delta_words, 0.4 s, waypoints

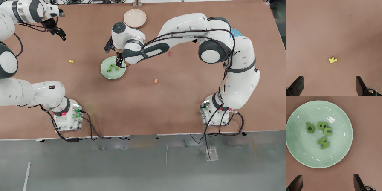R -141 977 582, -7 100 6, 41 -3 91, 84. L -554 868 690, 0 100 -1, 88 0 -47, 84. Camera 1122, 0 95 31, 100 0 0

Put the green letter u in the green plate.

R right 14 up 5 near 12 tipnear 2 open 1 L right 0 open 1
